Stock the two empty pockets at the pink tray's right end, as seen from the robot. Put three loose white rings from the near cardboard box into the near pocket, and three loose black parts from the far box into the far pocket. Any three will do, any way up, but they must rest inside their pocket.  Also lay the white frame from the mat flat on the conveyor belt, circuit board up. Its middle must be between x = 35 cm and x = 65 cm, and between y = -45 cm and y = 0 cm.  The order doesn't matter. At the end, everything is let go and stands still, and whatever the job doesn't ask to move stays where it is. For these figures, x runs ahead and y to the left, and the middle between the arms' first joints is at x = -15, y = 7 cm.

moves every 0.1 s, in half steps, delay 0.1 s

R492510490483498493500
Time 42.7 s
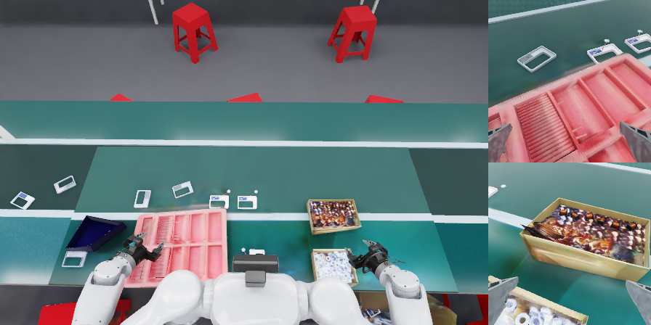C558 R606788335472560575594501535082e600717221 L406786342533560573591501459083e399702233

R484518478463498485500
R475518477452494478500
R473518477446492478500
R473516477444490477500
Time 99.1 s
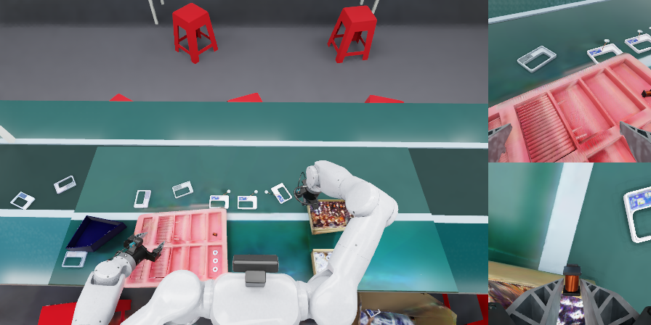C558 R559805385487599497478500598012e585688333 L406786342533560573591501459083e399702233

R363502475497502516490
R357502470499500509490
R359502470e459512522
R357500470498498501490e451518525
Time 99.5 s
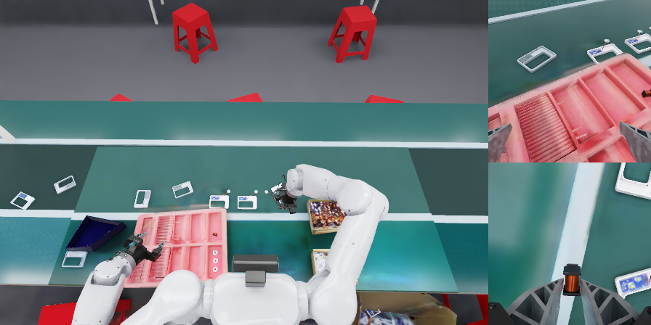C558 R535805381480598497481500598012e580689336 L406786342533560573591501459083e399702233

R354502469499500503490
R354502469
R356502467498500501490
R355504471499500498490
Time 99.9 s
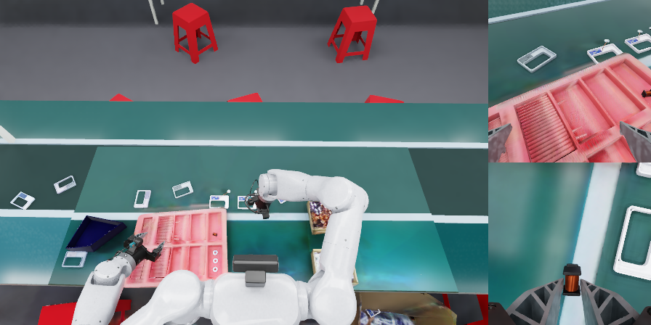C558 R507804375480598496483500599012e568692341 L406786342533560573591501459083e399702233

R356506473501500497490
R355514471502500489490
R357522470504500480490
R368542471505498477490
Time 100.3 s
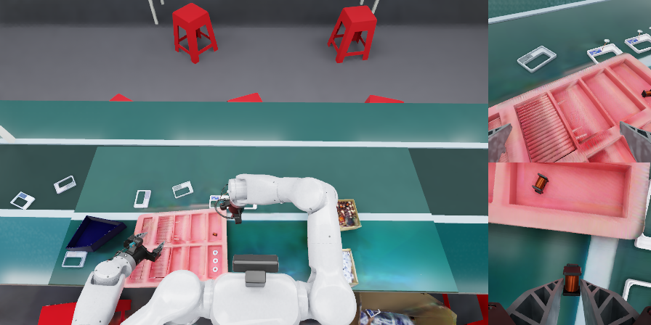C558 R480806371486599498486500599012e547698344 L406786342533560573591501459083e399702233

R382558470503498478490
R425572479501498485490
R457576485502496493490
R487564492e479564488
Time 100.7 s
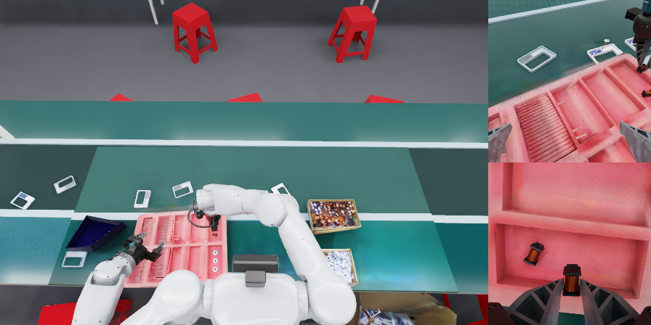C558 R461817367499600500486500599012e522711339 L406786342533560573591501459083e399702233

R494546494e496550493
R495524491496502501514
R499508498498502501513
R498500501501500502510
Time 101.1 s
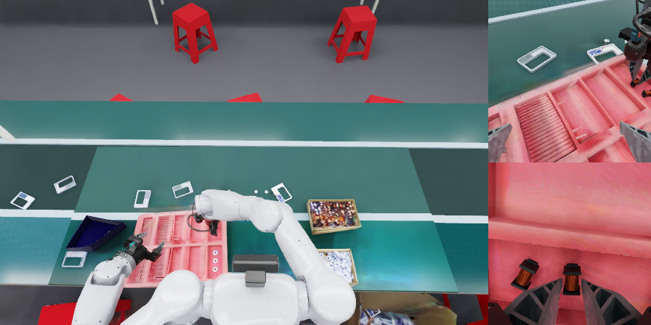C558 R460825366500600500485500599019e520719337 L406786342533560573591501459083e399702233

hold
hold
hold
hold
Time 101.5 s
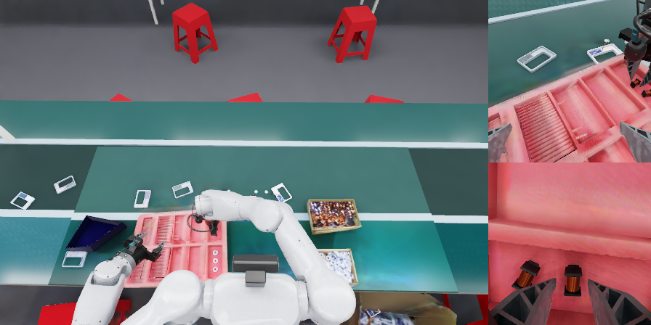C558 R460825366500600500485500599024e521718338 L406786342533560573591501459083e399702233

R501478502
R501456502
R519428506499500504500
R537412509499498509500
R582422523499494517500
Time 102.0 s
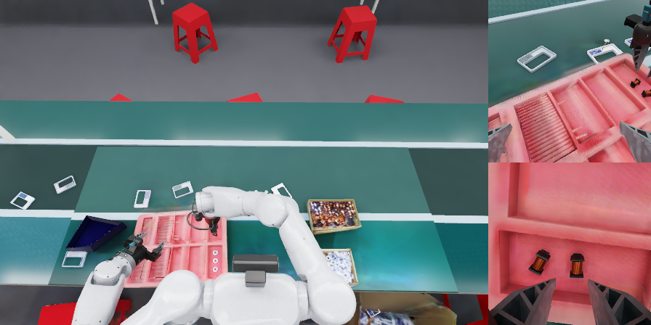C558 R462815366497600498484501599024e527711340 L406786342533560573591501459083e399702233

R613442527498490526500
R639468531495490523500
R641484530495490516500
R644496525498490507500
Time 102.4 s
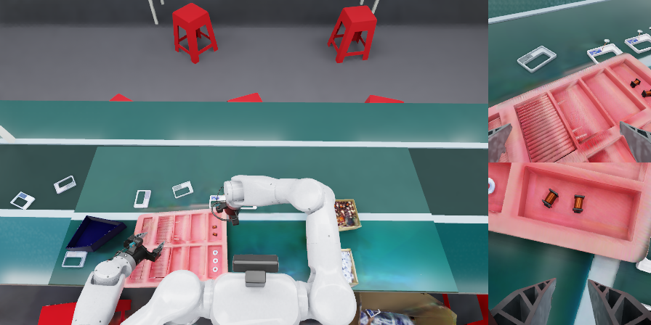C558 R482805370482598495475500597024e552699344 L406786342533560573591501459083e399702233

R643498523499488503500
R641498522498486501500
R640500527499488498500
R639500525501488497500e578496474
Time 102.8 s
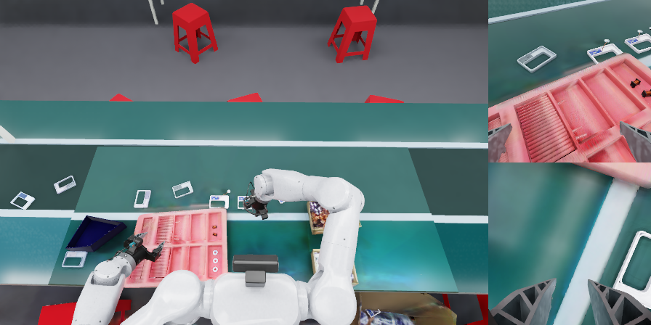C558 R513805375480598492463500593024e572694341 L406786342533560573591501459083e399702233

R639500523500488500500e577502472
R636500522498490501500
R639500525500490500500
R637500525502488499500
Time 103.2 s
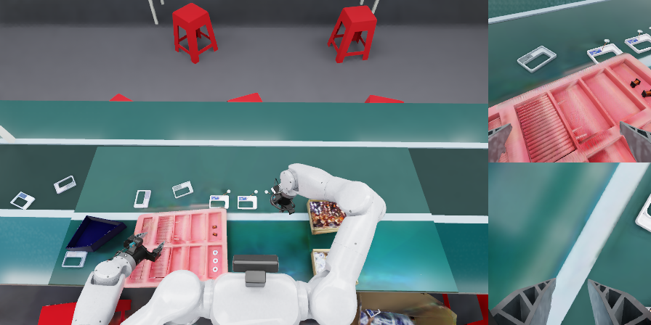C558 R537805379481598490454500589024e584694336 L406786342533560573591501459083e399702233

R639500525501488497500
R639500523501488496500
R639502525503488495500
R632504521507488489500
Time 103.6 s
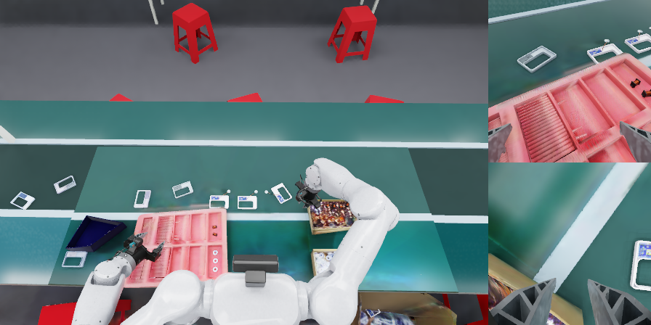C558 R564804384483598489444500583024e592695332 L406786342533560573591501459083e399702233

R627506520511490484500
R605506517513492483500e529506480
R589506514514496485500e527508480
R558514508509500490500
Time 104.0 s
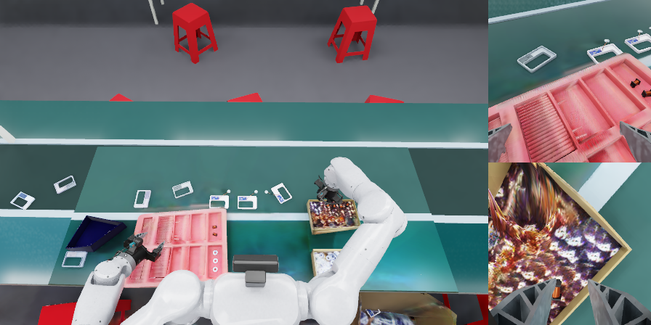C558 R588805388495600496437500578024e596696329 L406786342533560573591501459083e399702233

R544520504506502492500
R524514502
R509506497
hold
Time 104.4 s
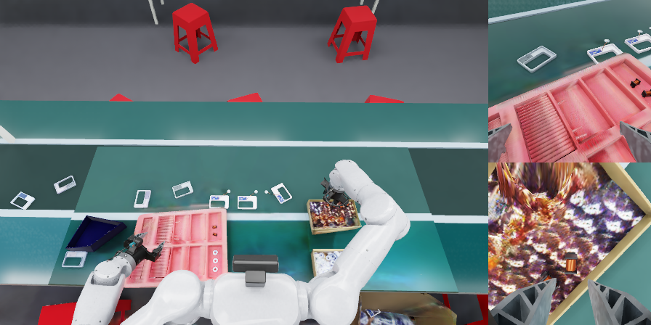C558 R595808389500600500437500578024e598698327 L406786342533560573591501459083e399702233

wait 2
R502518499
R502534499
R501542497
R499542498
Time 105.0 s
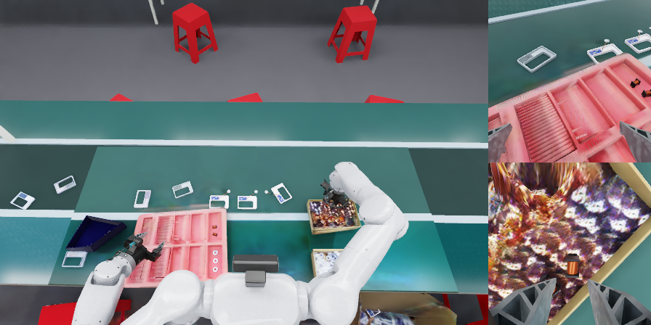C558 R595812389500600500438500578024e598700328 L406786342533560573591501459083e399702233

R497534499
R497528499
R496516501
R498508501
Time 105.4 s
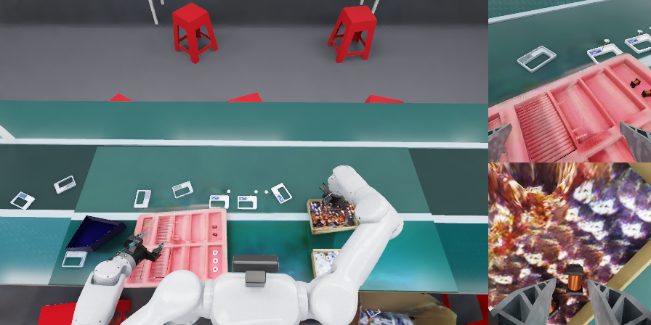C558 R595818389500600500438500578024e597703330 L406786342533560573591501459083e399702233

R497502503500498500482
R497502503500498500482
R497502503500500500491
R496500501501500502494
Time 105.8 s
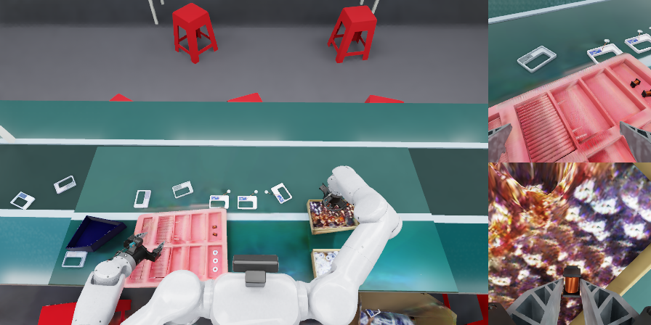C558 R595818389500600500438500578012e596704330 L406786342533560573591501459083e399702233

R498500501500500500494
R498500501500500500494
R500488500
R500476500
R498450501
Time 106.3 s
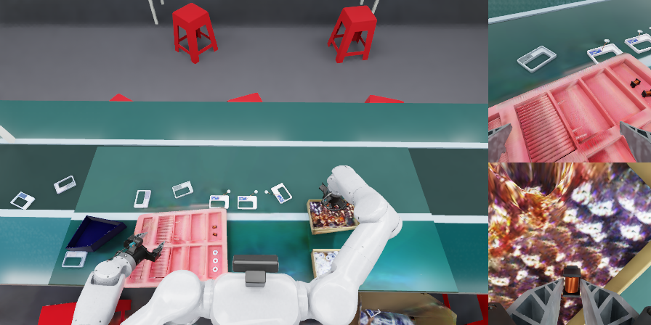C558 R595817389500600500437500578012e597703330 L406786342533560573591501459083e399702233

R498432501
R480440505
R463458504
R470480500
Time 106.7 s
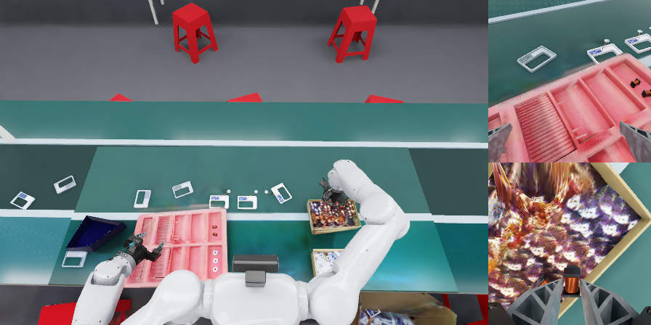C558 R592807389500600500438500578012e598697327 L406786342533560573591501459083e399702233

R488492502
hold
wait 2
R475500496496500506490
R449500494491500511490
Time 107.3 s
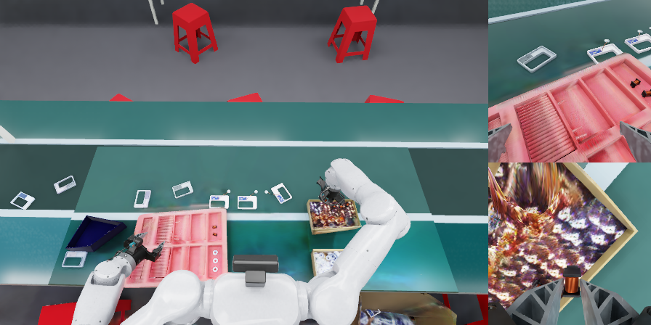C558 R588805389498600499438500578012e597696328 L406786342533560573591501459083e399702233

R413500492489504516490
R391500488485510518490
R371500487487512517490
R363502487492514513490
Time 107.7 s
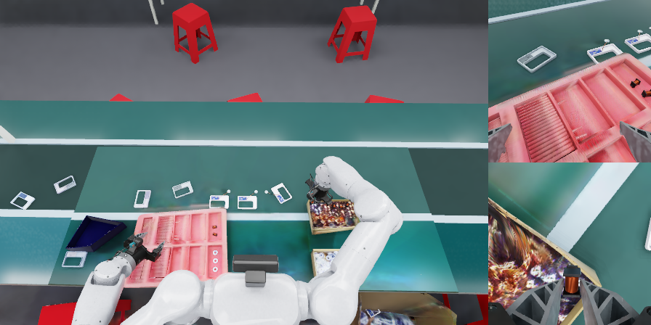C558 R567805387485599491444500583012e592697332 L406786342533560573591501459083e399702233

R357502483494514506490
R356502481496514501490
R353500482501512502490
R354500482501512502490e452510527
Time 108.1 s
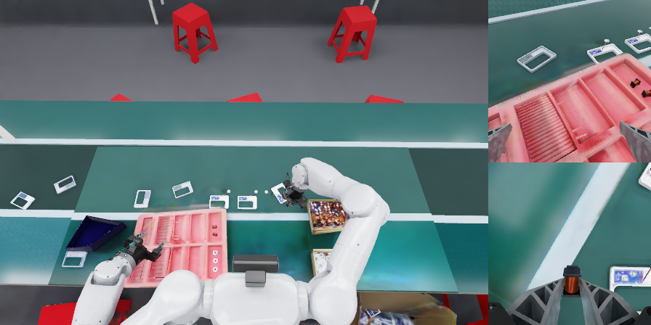C558 R543805385482598490454500589012e585697336 L406786342533560573591501459083e399702233

R354502482500514500490e444516527
R352502480498514501490
R353502478498512501490
R354502482501514502490
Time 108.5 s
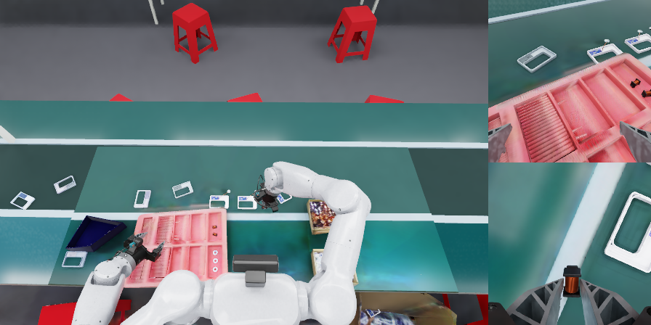C558 R511804381481598493467501594012e571700342 L406786342533560573591501459083e399702233

R354504482502514499490
R354504482501514497490
R352512480502514489490
R354522482504514480490
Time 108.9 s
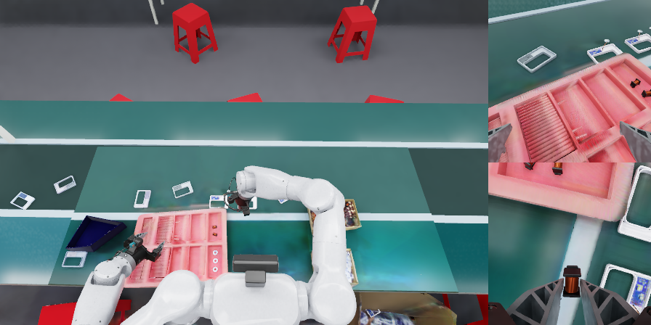C558 R487805379483598496478500598012e554704344 L406786342533560573591501459083e399702233

R364542478505508477490
R378558478505506477490
R425572483503502484490
R455576486502500493490
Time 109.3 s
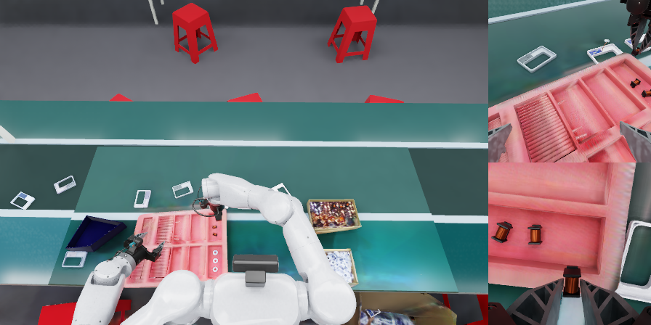C558 R463814377498600499485500599012e526715340 L406786342533560573591501459083e399702233

R485562494
R494546494
R497522497500498500514
R499508498500498500513
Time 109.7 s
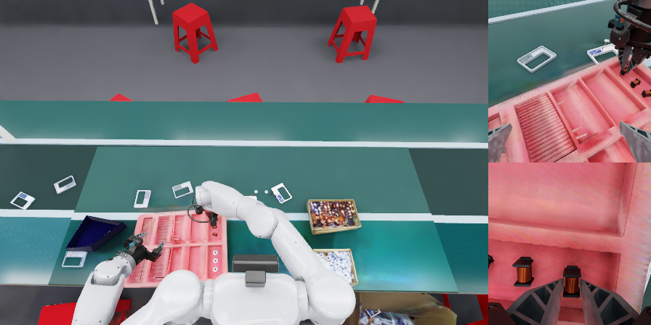C558 R460824376500600500486500599013e516725334 L406786342533560573591501459083e399702233

R500500500500500500510e507508502
Re507508502
R499502496
hold
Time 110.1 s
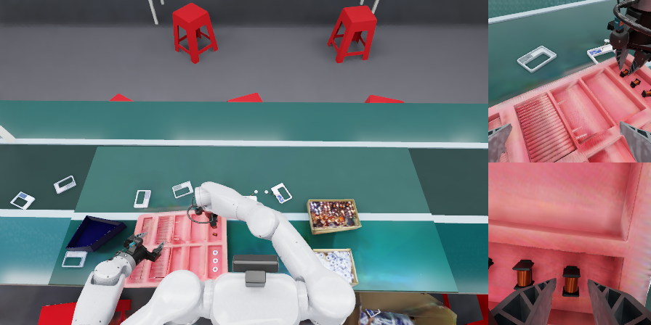C558 R459824375500600500485500599024e517727334 L406786342533560573591501459083e399702233

R501500504
hold
hold
hold
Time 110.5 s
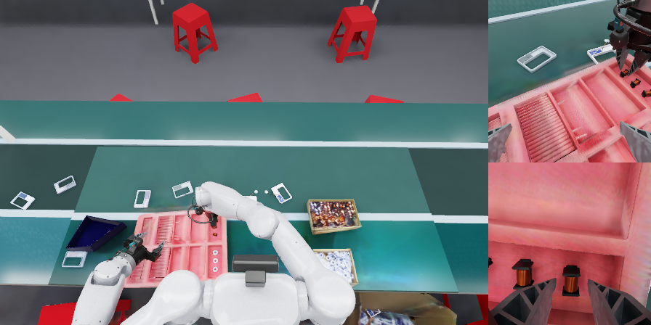C558 R460825376500600500485500599024e517727334 L406786342533560573591501459083e399702233

hold
hold
R503478501
R503456501
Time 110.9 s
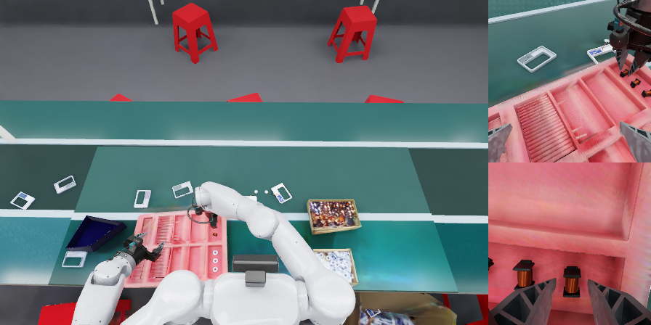C558 R460824375500600500485500599024e517726334 L406786342533560573591501459083e399702233

R504424499502506499509
R508404493502512499509
R527406461501520502531
R544420437503526501527
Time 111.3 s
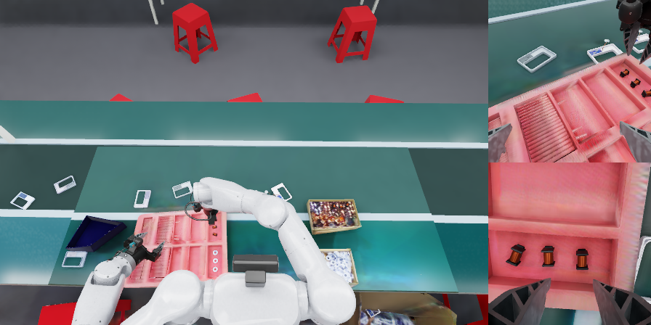C558 R461810372501600500493500600038e524715339 L406786342533560573591501459083e399702233

R550440424499522503533
R560450433505522496520e541382497
R559462442504518494516e533406493
R548470454503510495507e524428490
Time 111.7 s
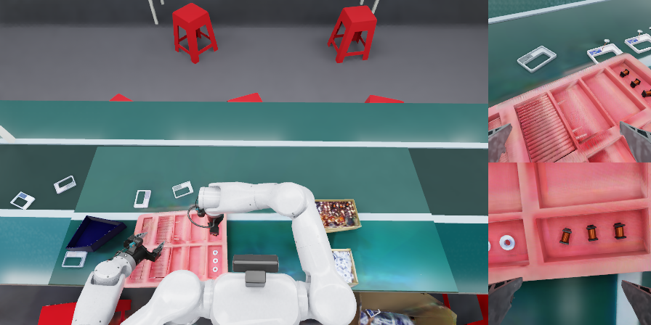C558 R467800358498600498509502600077e535699342 L406786342533560573591501459083e399702233

R526484483
R509494501
R503500503
hold
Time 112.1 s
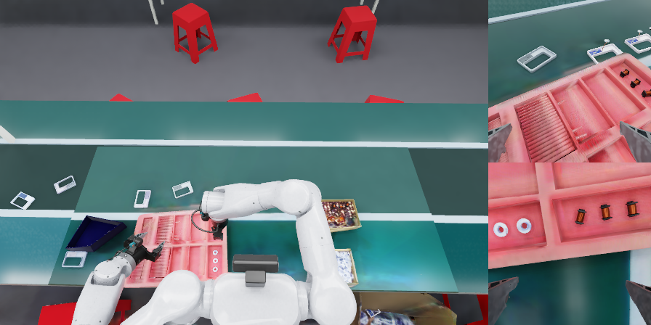C558 R472797354500600499511501599082e537691341 L406786342533560573591501459083e399702233

hold
hold
hold
hold
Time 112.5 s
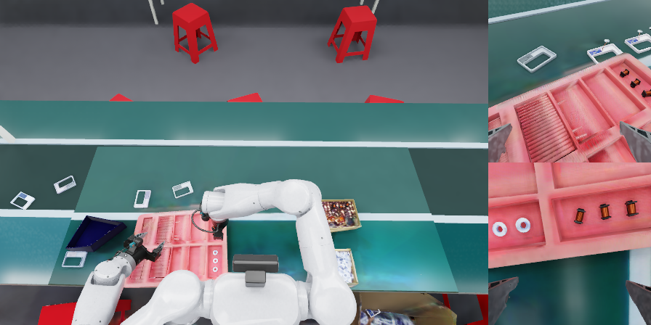C558 R472797354500600499511501599082e538691341 L406786342533560573591501459083e399702233

hold
hold
hold
hold
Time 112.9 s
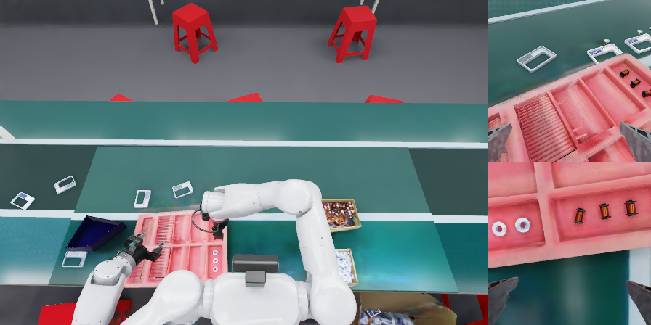C558 R472797354500600499511501599082e538691341 L406786342533560573591501459083e399702233

hold
hold
hold
hold
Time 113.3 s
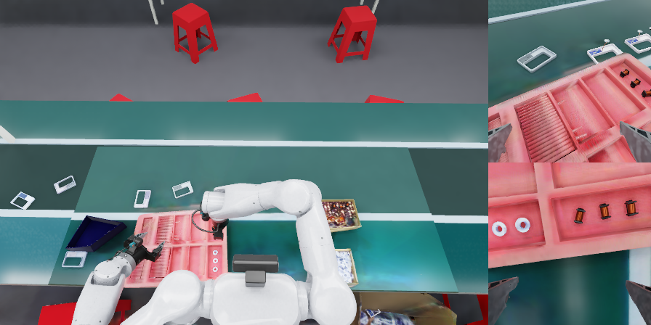C558 R472797354500600499511501599082e538691341 L406786342533560573591501459083e399702233

done
